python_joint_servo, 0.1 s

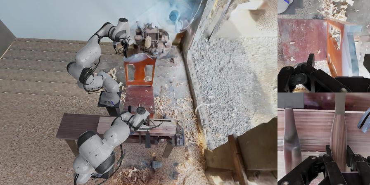R joints -23 11 69 -141 -17 143 -35, 316 20 114, -3 0 -100, -100 -6 3, 29. L joints 50 -46 6 -136 6 91 54, 149 599 440, -2 3 -100, 1 100 3, 88. Camera 333 -379 1391, -3 51 -86, 100 7 0
right.servo_j([-0.396, 0.198, 1.202, -2.469, -0.289, 2.504, -0.612])
right.gripper.move(0.029)
left.servo_j([0.877, -0.805, 0.104, -2.367, 0.105, 1.581, 0.934])
left.gripper.move(0.088)

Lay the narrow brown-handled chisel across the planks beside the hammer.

right.servo_j([-0.325, 0.235, 1.130, -2.449, -0.364, 2.517, -0.537])
right.gripper.move(0.000)
left.gripper.move(0.089)
